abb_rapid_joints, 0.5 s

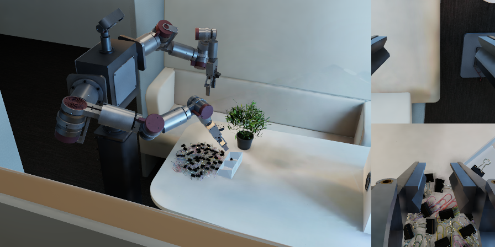R joints -19 96 40 -42 46 67 9, 502 66 59, 32 39 -87, 71 -70 -5, 26. L joints 36 48 -65 -114 -80 130 -68, 311 463 109, -1 -1 -100, -2 -100 1, 82. Camera 858 -1477 1267, -28 78 -56, 94 34 0
T_ROB_R: MoveAbsJ [-19.0,96.5,40.3,-41.8,46.4,67.1,8.9], vmax, fine, tool0;
T_ROB_R: g_MoveTo 25.8;
T_ROB_L: MoveAbsJ [36.2,47.6,-65.2,-114.5,-80.3,129.9,-68.3], vmax, fine, tool0;
T_ROB_L: g_MoveTo 81.9;

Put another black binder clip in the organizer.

T_ROB_R: MoveAbsJ [-19.8,97.5,40.1,-42.0,46.1,66.4,1.5], vmax, fine, tool0;
T_ROB_R: g_MoveTo 25.2;
T_ROB_L: MoveAbsJ [36.1,47.9,-64.9,-114.5,-80.0,129.8,-68.5], vmax, fine, tool0;
